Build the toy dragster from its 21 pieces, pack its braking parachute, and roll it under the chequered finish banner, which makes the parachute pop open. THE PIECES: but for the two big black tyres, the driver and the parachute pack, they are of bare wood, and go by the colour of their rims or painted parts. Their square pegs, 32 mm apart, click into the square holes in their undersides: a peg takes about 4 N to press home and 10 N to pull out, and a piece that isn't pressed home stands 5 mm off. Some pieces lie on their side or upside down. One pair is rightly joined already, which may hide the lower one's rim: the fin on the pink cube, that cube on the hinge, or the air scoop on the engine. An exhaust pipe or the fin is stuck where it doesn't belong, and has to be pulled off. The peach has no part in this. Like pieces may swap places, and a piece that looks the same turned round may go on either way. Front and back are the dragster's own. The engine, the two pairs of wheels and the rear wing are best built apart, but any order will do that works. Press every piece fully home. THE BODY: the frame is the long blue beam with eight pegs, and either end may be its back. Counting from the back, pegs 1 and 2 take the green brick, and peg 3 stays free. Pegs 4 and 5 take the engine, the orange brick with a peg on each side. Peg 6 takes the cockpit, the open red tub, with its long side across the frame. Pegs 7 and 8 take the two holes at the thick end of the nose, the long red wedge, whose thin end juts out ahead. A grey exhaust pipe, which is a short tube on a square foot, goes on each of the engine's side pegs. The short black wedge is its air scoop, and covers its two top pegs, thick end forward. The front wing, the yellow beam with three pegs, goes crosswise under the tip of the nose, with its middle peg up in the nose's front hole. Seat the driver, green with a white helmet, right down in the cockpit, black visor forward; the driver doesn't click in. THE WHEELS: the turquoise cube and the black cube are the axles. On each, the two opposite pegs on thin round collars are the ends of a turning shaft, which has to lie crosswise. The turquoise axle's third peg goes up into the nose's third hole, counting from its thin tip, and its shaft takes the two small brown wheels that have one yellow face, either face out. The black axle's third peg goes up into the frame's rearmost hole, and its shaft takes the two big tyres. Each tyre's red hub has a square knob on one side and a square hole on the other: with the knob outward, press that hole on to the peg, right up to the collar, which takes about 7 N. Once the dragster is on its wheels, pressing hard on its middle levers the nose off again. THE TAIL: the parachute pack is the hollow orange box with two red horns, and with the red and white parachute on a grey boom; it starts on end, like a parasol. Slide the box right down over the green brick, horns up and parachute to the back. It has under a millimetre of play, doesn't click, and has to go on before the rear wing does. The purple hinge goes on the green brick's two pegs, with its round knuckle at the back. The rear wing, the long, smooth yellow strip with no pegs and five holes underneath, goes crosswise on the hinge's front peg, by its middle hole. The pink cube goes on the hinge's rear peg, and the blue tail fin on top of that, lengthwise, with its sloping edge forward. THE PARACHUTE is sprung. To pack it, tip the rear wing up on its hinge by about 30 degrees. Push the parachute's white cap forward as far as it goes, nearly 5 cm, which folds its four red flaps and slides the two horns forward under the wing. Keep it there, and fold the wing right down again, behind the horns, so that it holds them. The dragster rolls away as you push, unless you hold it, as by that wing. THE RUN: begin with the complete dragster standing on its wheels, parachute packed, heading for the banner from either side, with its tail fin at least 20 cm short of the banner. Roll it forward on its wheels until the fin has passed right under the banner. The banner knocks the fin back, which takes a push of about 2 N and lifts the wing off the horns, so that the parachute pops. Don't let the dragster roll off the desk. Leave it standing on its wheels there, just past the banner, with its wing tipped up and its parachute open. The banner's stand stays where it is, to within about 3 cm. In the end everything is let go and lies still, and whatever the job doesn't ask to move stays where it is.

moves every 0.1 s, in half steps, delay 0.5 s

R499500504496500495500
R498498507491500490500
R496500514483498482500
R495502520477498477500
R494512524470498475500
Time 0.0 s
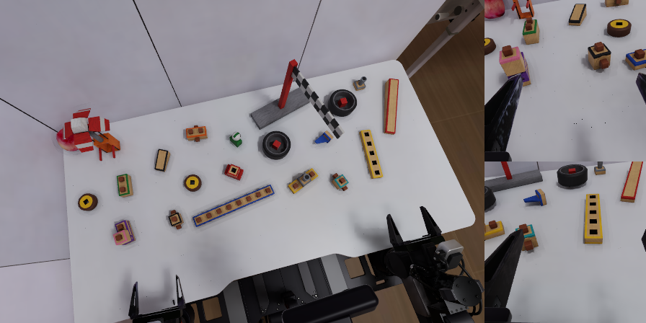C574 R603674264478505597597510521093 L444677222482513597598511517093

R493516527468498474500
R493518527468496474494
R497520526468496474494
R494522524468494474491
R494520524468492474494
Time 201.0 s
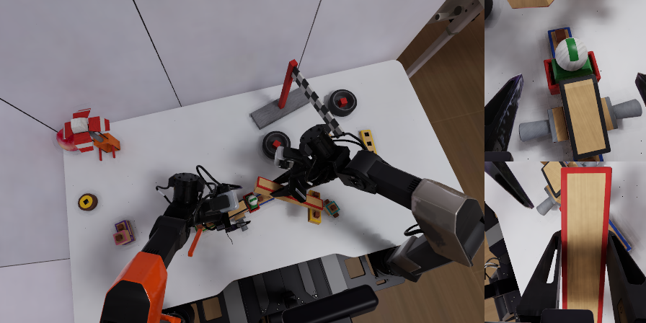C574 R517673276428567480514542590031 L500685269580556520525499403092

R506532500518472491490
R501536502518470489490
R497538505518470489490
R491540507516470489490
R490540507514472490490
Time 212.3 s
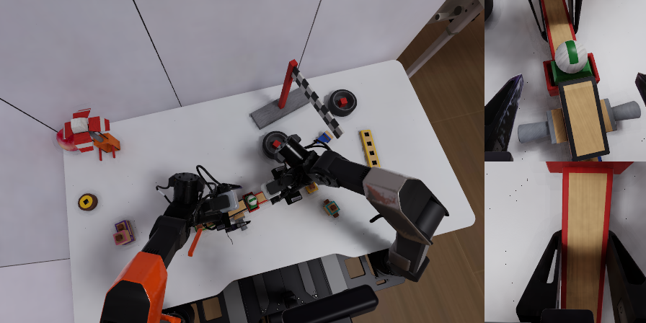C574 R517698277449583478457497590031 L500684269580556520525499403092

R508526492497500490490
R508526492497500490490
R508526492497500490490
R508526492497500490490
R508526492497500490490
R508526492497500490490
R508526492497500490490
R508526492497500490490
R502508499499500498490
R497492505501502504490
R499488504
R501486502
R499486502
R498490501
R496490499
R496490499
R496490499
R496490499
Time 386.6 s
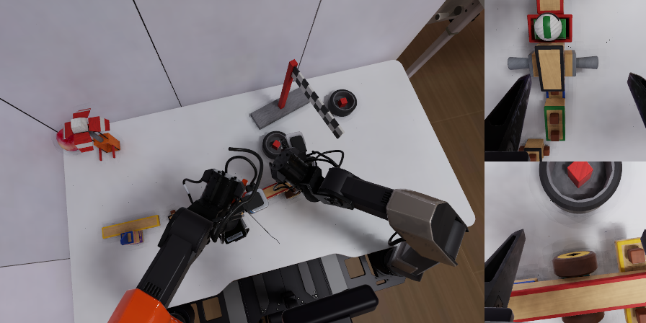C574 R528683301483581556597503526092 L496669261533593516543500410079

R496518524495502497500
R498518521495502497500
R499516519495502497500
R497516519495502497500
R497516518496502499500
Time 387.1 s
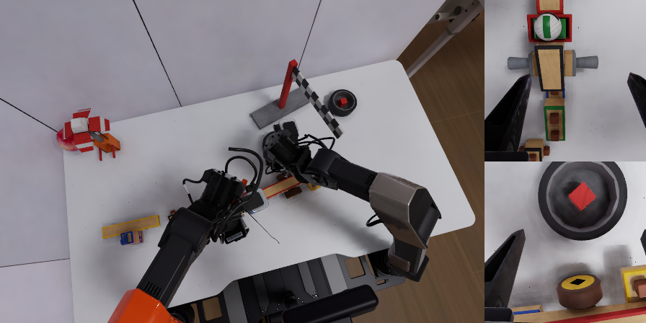C574 R525686309486584552598503522092 L496669261533593516543500409079

R499514513
R502512508
R504508505
R503508503
R503508503
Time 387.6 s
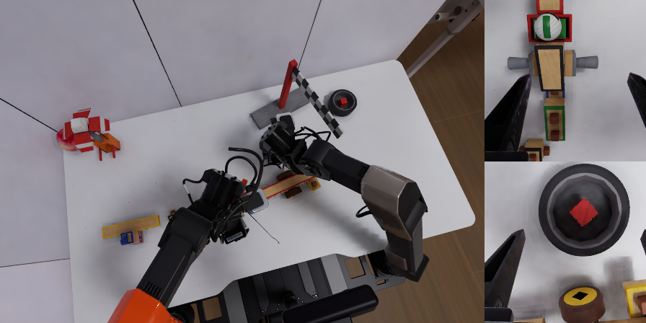C574 R524687313487586550598503520092 L496669261533593516543500409079

R503508503
R503506503
R502504501
hold
hold
hold
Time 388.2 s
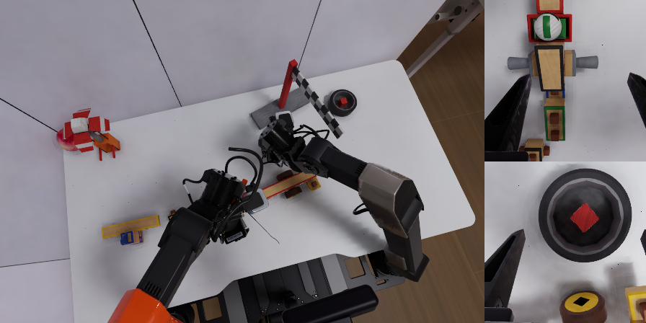C574 R524688314487586549598503520092 L496669261533593516543500409079

R500512506499502498500
R499522513501506496500
R497534513501504496500
R498538509
R500536506
R500532506
R498528507
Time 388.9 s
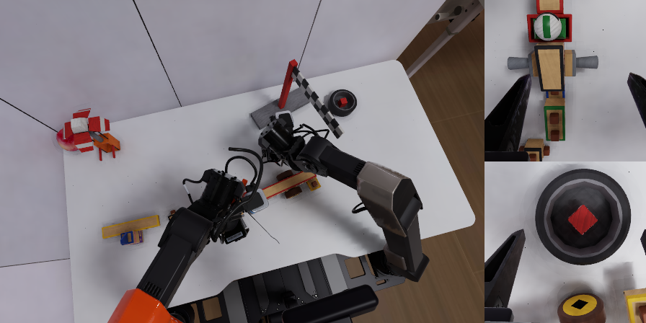C574 R524690315488587549598502519092 L496669261533593516543500409079

R500528508
R502514506500500500478
R501500504500500500478
R498474499501500502484
R495456497501500502484
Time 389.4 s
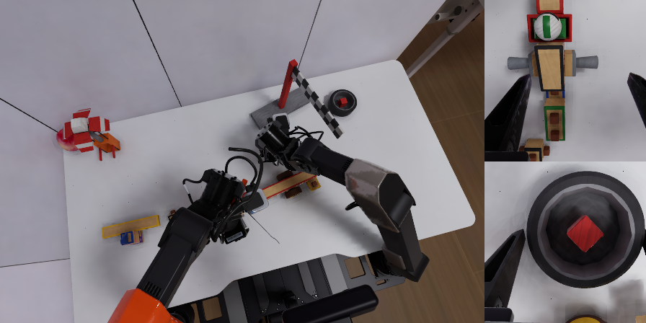C574 R524697316490587549598501518092 L496669261533593516543500409079

R501430481502496501484
R506412463503492503490
R511416443505490505490
R511426437506490507490
R518438431505490505490
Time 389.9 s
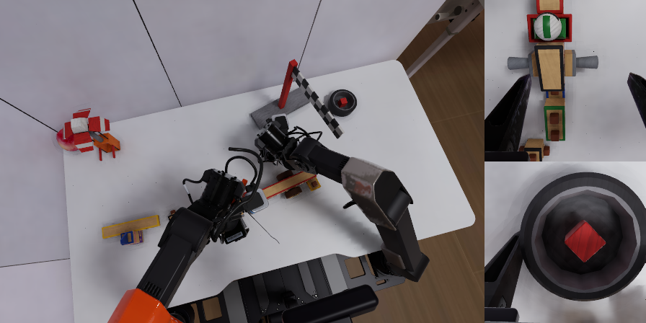C574 R524699317491588548598500518088 L496669261533593516543500409079

R510454456505494505490
R513462451504494505490
R516470439504492505490
R523470425503490503490
R513468449504492505490
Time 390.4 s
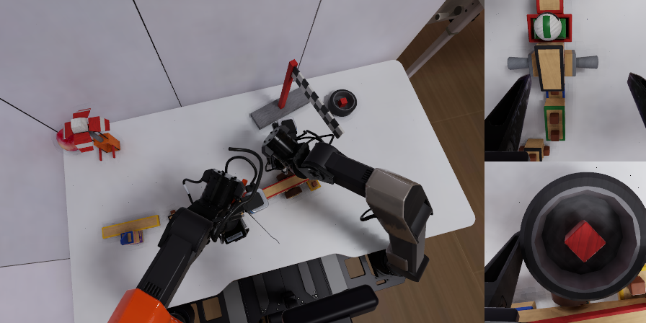C574 R527686307489588547597499524088 L496669261533593516543500409079

R513474449504492505490
R518482437504492505490
R522486421503490503490
R512480447504492505490
R513484449504492505490
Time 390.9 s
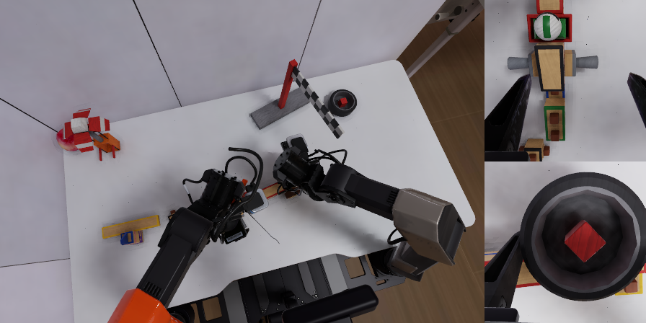C574 R532682294486588546595499530088 L496669261533593516543500409079

R518494439504492505490
R522498423501488504490
R512492447502490506490
R513496449504492505490
R517508441504492505490
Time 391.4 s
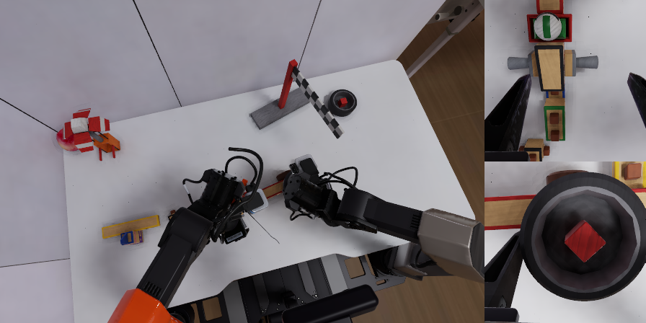C574 R536680281483587546594500535088 L496669261533593516543500409079

R521516426501488504490
R513506449501492504490
R509510458503492503490
R508516462503494503490
R511524457501492502490
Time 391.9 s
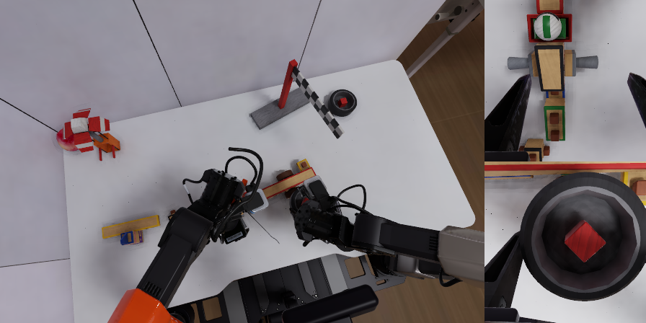C574 R541682268480587545591500540088 L496669261533593516543500409079

R507516465501492504490
R506512471501494504490
R503504482
R501504487
R498504492
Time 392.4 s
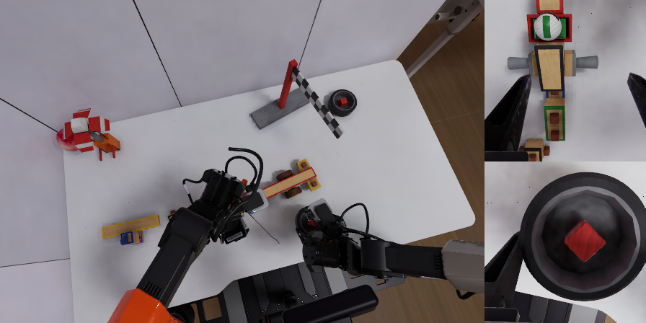C574 R545688256478587544589500545088 L496669261533593516543500409079

R499508490
R500508492501498502490
R499510490
R499510490
R500506492502498501490
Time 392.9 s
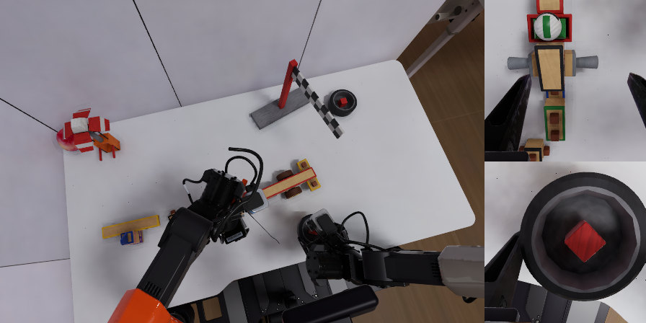C574 R546692251476587543588500548088 L496669261533593516543500409079

R499502496
R497498497
R498498499
R498498499
R498498499
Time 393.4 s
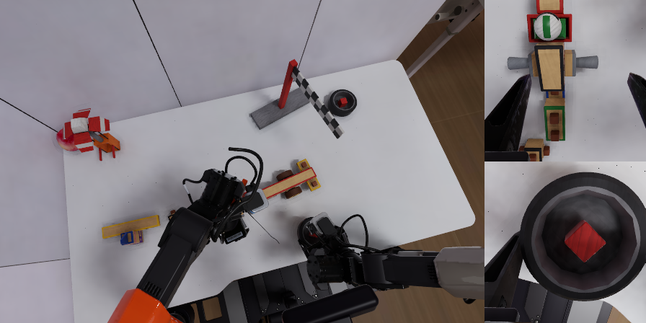C574 R547694250475587543587501549088 L496669261533593516543500409079

R498496499
hold
hold
hold
R501512504499500498490 L494500502498494501500
R504524505501498496490 L489502505498486501500
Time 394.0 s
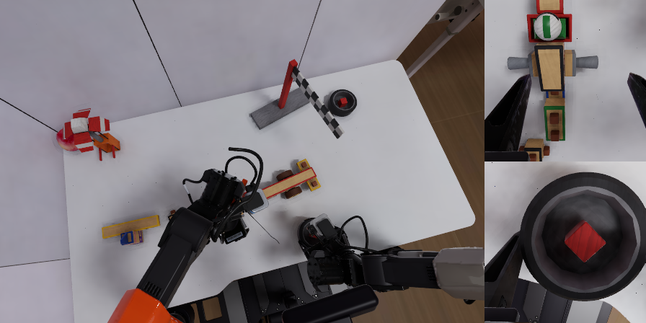C574 R547694249475586544587501549088 L496669261533593516543500409079

R505530505502498493490 L478504504497478503500
R507528504502500493490 L471506502495472504500
R505522503 L465506500493468504493
R503520503 L460508497491466505493
R503512503500500500514 L458508497491466505490
R503506503499500498506 L458508497491466505493
R505504503 L458508497493466504492
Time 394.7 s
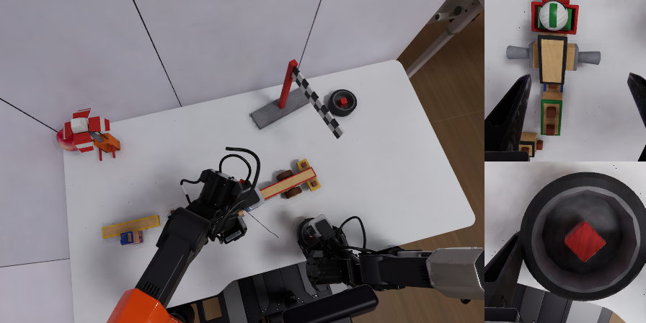C574 R547698250475586544587499550088 L493670261530594516552498415079

R502502501 L458508497493466504495
R502504501 L458508497490466503492
R502504501 L456508498490464503494
R503490497 L454510498491464505493
R502474493499500502500 L456510498491466505500
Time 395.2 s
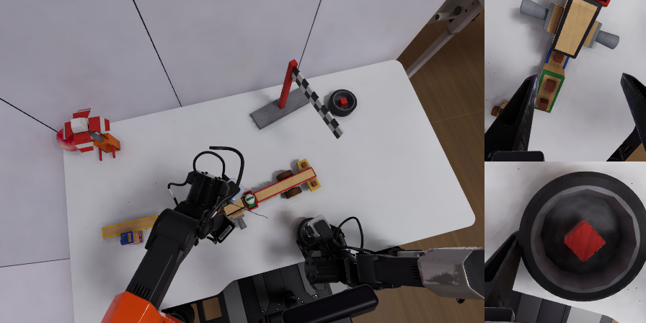C574 R547700250476586545587499550092 L484672260522596517575494434067

R501456487 L456512498491466505492
R502446485 L456516498491466505494
R500448485 L456518498489466505491
R501456489 L458516497489464505494
R500474492 L458518497491464505495
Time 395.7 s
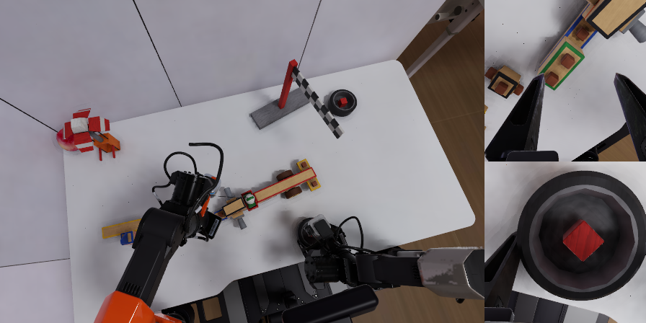C574 R548700250477587545587497550092 L474674260515598515591492460056

R499488496 L458518497491466505500
R499496498 L456520500491466505500
R499496498 L457522502493466504500
R499496498 L458526499491464505500
R499496498 L461526501491466505500
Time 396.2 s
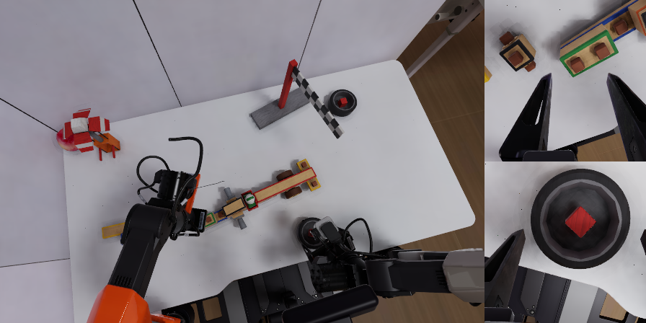C574 R549690248477587544587498550092 L464677259508599511599493490044

L474518503494480502500
L480518502496484501500
L484518500497484503500
L484520500497486503500
L486516502496488501500
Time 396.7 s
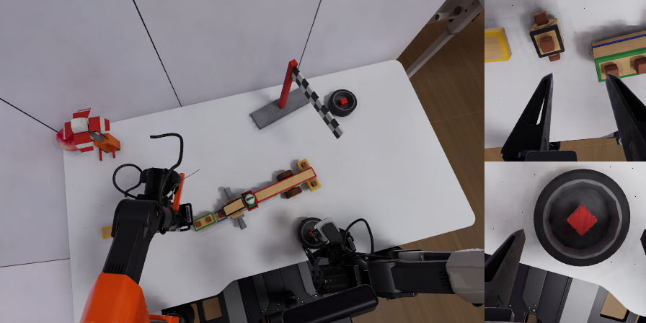C574 R549690247476587544587499550092 L454682258502600505598497520043

L490512501498490501500
L492512500499492502500
L492512500499492502500
L492514502498492501500
L492514502498494501500
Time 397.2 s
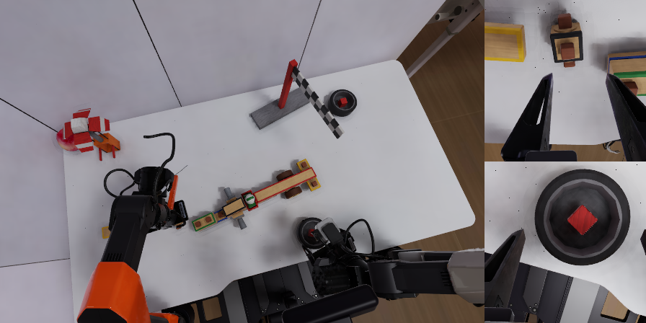C574 R549689247475586544587499550092 L450686258500600501594499534043

L494508502
L498504501
L499500502
hold
hold
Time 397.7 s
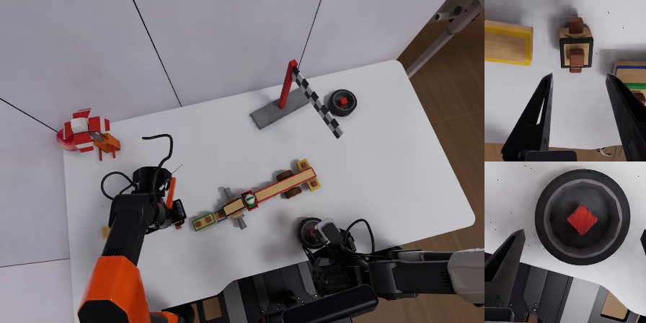C574 R549689247475586544587499550092 L448689258499600499592501540043

R501502502495504497500 L502516506506498500500
R501504502491510496500 L502530508508496498500
R499502504484518496492 L502550501
R500504506480520495492 L502560499
R500504506486514496495 L501544496
R500504508484518496484 L500532494
R499504504476522496484 L500526500
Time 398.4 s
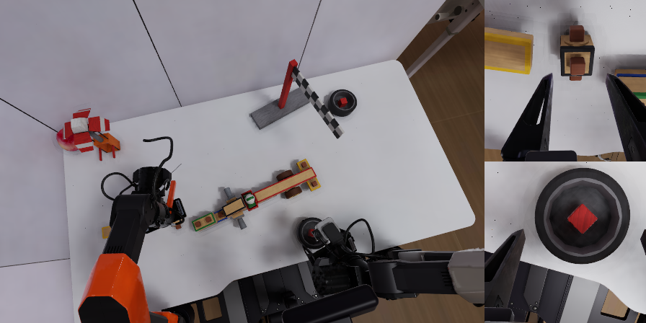C574 R549689247476587543587500549092 L448691259499600501591500541043

R498504509474526495479 L501516502500502500460
R499504511474528495487 L500506500498502501460
R499506511474528495481 L501500502500500500469
R499506513474528495487 L502500501500500500469
R499506513474528495483 L502502499500500500469
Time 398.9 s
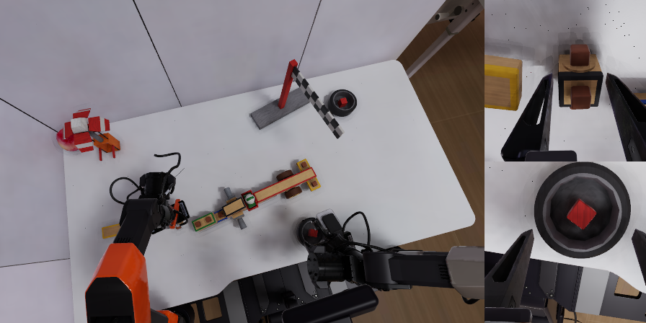C574 R549689247483593532593505536074 L448701259500600502591499542043

R497506511474528495489
R499506511476526494485 L500488500
R499508511479522493490 L500478500
R498508509482518495495 L500474500
R498508509484516496500 L501478502
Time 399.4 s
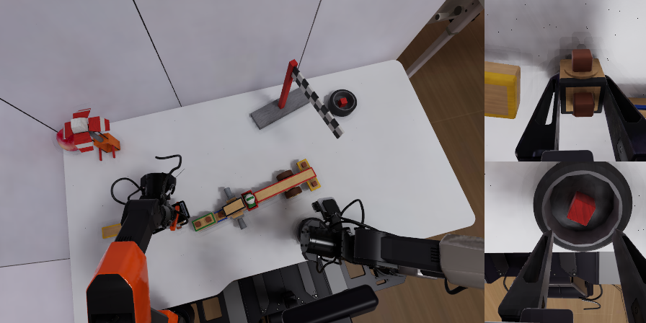C574 R549689248490599512599508513044 L448703259500600502591499542031

R500506508487514497500 L501478502
R500506506487514497500 L501480502
R499506504486514496500 L501480502
R500506506491510496500 L501486502
R500508506485514498500 L501490502
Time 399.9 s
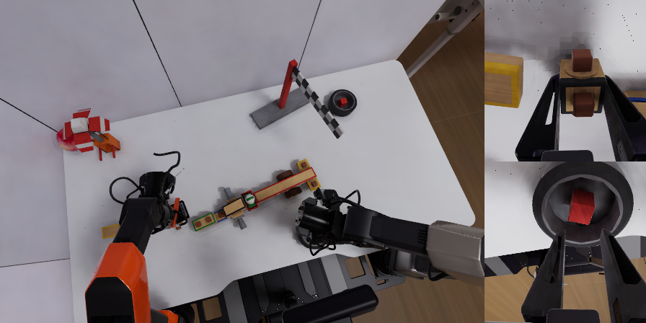C574 R548689249494600495600506495027 L448700259500600501591500542031

R499508504478520496500 L500494500
R500508508482520495500 L502496499
R500510508486514496500
R501508504491508498500
R501506504496504499500
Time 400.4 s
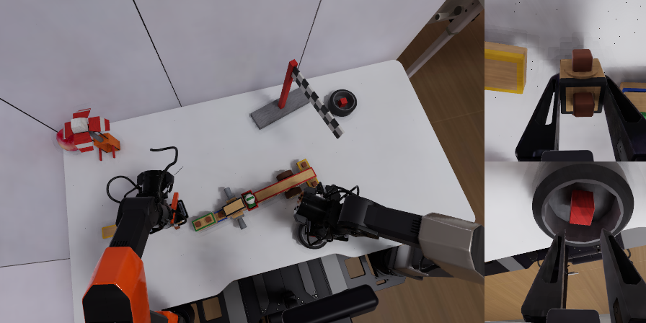C574 R548689249494599486599504485027 L448697259500600501591500542031

R501504502
R501504502
hold
hold
hold
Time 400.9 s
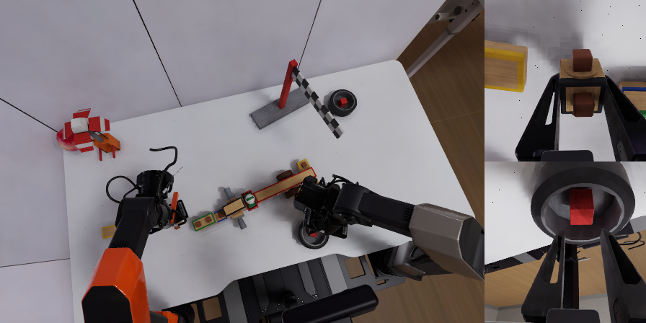C574 R548690250493597476597500474027 L448697259500600501591499542031

hold
hold
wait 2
R498512501500498500500 L502488485501498498490
R498526499499494502500 L506474471503496495490
R499532496498494501500 L525462462506496490490
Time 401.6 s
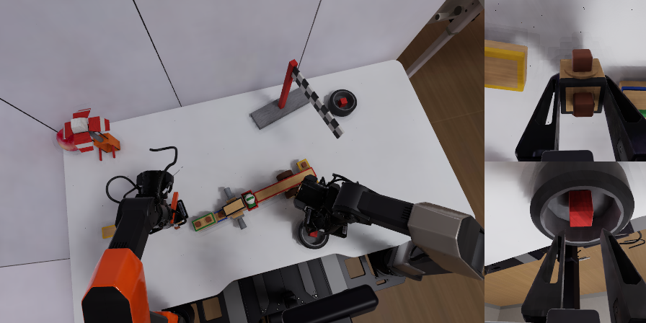C574 R548690250493597475596500473027 L448696259500600502591499542031

R500530494 L541458462506496486490
R498526492 L551458461506498486490
R498522494 L559462473506498486490
R500516494 L568466483508498483490
R498514494 L572468490510498483490
R498510494 L548478495507498490490
R499504496501498502473 L552480500507500490490
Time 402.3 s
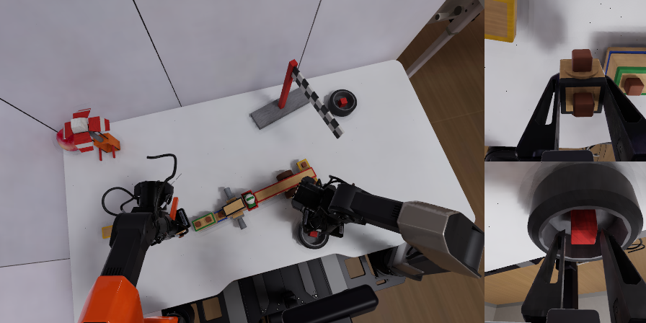C574 R548696250493596474597500475027 L454689252507600505589491545031

R498498499501498502473 L564482507506496486490
R496494499501500502481 L577478510508498483490
R498496499501500502481 L554484508507500490490
R496496499501498502481 L553484512507500490490
R498496499 L563484518507498488490
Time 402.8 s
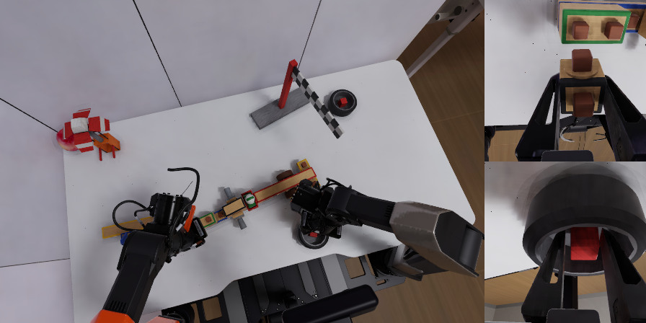C574 R548699249493596474597500476023 L468682248519598511585478548031

R498496499 L577482522508498485490
R498496499 L556490515505500488490
L555492520506500490490
L562490528506496490490
L574486533509498487490
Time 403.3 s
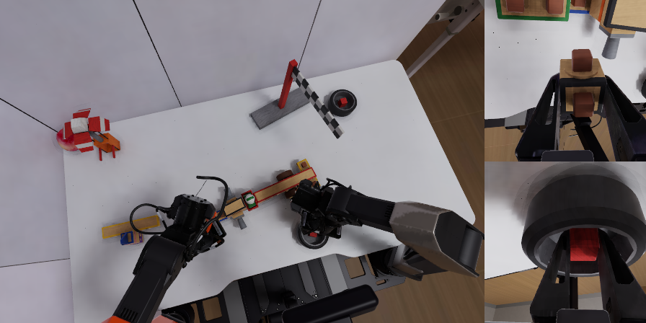C574 R548699249493596474597500476020 L482678250528595516580467551031

L550492523506500492490
R500488500 L547492528504500493490
R500476500 L555490541506496490490
R498468501 L565490548507496488490
R494460502511502509490 L556492543506500490490
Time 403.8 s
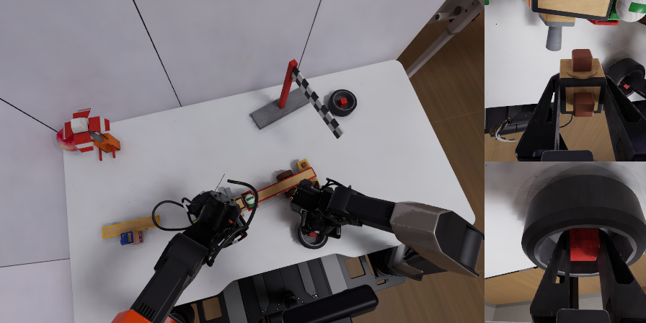C574 R547699249493596474597501476020 L497675255537590521574457552031

R490452503519502516490 L547492541504500493490
R487452499527502522490 L526494528
R481456499530502527490 L512498513
R482462495530502527490 L503500503
R483464492530502527490
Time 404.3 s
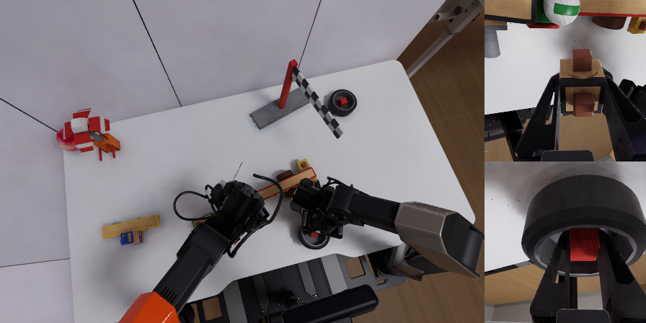C574 R548695249494596474597500476020 L510672263544586526569449551031

R485466492530500527490
R485468492530500527490
R483470490530500527490
R483472490530500525490
R483474490528500525490
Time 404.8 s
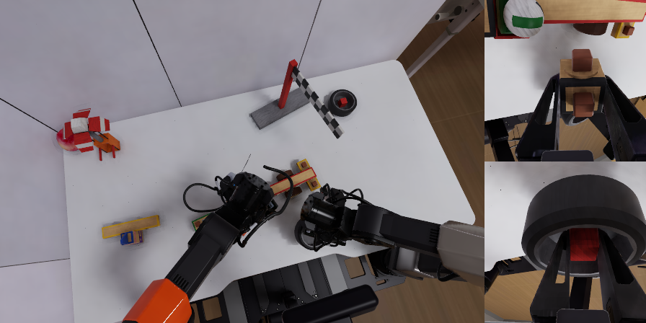C574 R544687249477597496595521476020 L514672267545585527568448551031

R483474490528500525490
R483476490528502525490
R481476491528502525490
R481478491530500525490
R481480493530500525490
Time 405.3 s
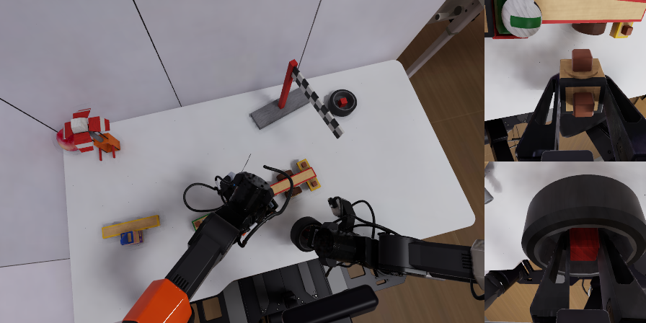C574 R539681248459589522588545483020 L514672267546585527568447551031

R481482493527500524490
R482484495527500524490
R481484497529500523490
R481486497529502521490
R481490499524502520490
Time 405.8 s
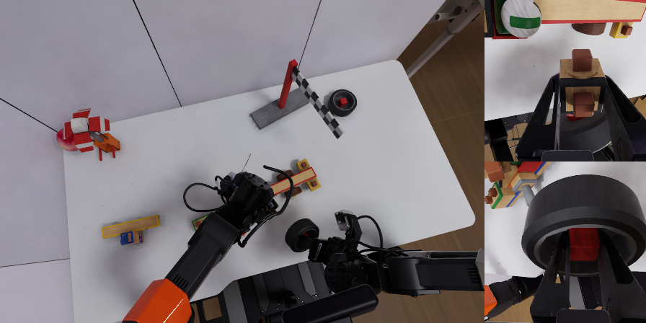C574 R534676248443570544576564496020 L515672267546585527568447551031

R482496501524500518490
R486498508521504515490
R487500512518506514490
R485500513518504512490
R487504514515504508490
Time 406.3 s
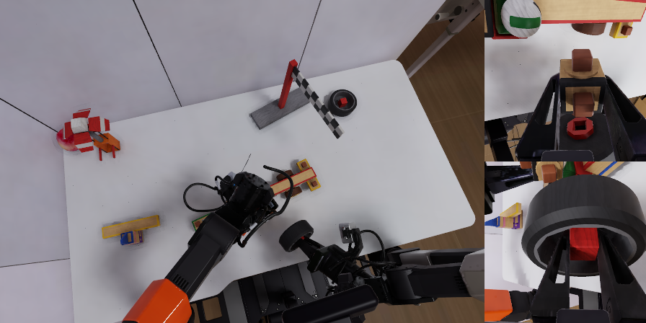C574 R530670248432544559562578513020 L515672267546585527568447551031

R493508512509504504490
R494510514
R494506516
R493504519
R491502519
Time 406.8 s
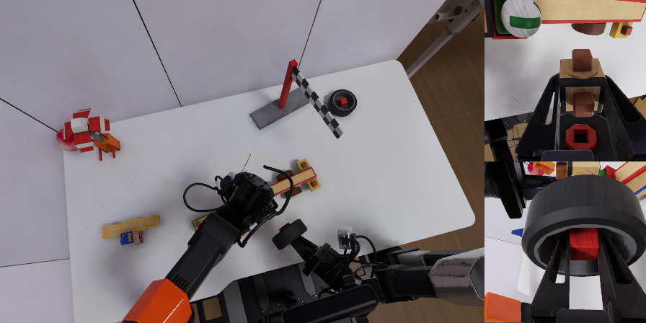C574 R525667249428523565550582526020 L515672267546585527568447551031

R494500516
R497498511
R500498506
R500498506
R500498506
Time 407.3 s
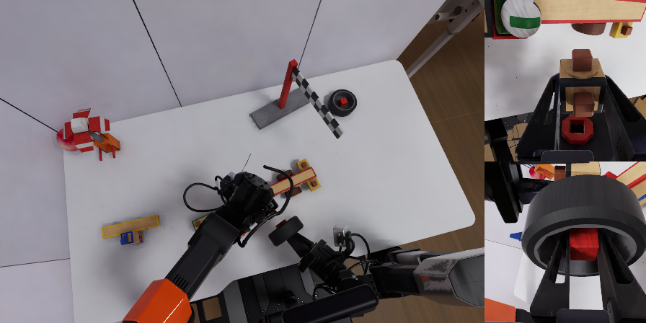C574 R523669251428521566550582528020 L515672267546585527568447551031

R500498506
hold
hold
hold
hold
R495500505497500505490
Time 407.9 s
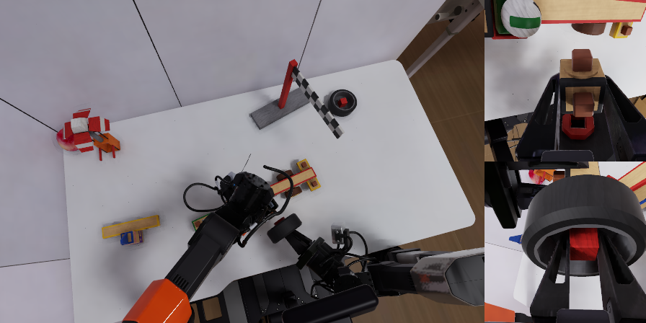C574 R523669252428521567550582528020 L515672267546585527568447551031

R493500510494500508490
R493504512493500506490
R495506512
R496504509
R496504509
R496502507
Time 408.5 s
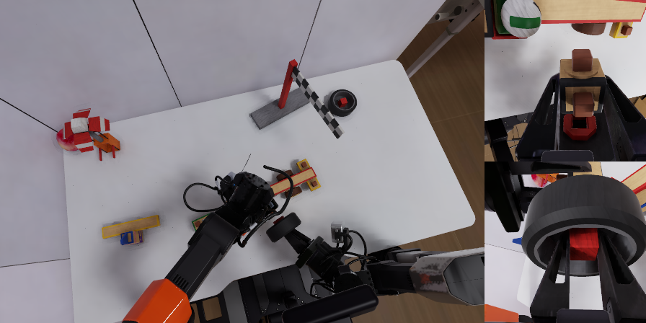C574 R522668253428520566548583527020 L515672267546585527568447551031

R496500507
R495500505
R496500507
R497500505
hold
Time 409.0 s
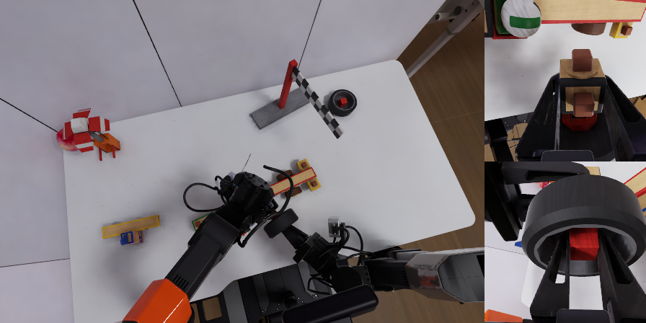C574 R521669255428520566547585525020 L515672267546585527568447551031

hold
hold
R497500505 L502500493498502499490
R498500507500502500490 L504500491
R498500509 L507500488498504499490
